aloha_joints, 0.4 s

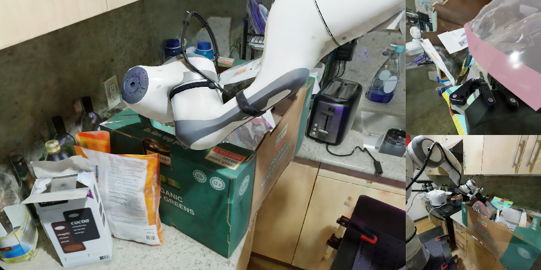R joints 23 22 -9 -104 -48 109 25, 628 -16 256, 8 -74 -67, -16 65 -74, 18. Camera 216 569 720, 47 -67 -57, -82 -57 0
[0.405, 0.381, -0.165, -1.818, -0.835, 1.910, 0.445, 0.20]

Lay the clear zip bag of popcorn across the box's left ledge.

[0.445, 0.273, -0.182, -1.820, -0.908, 1.807, 0.483, 0.00]
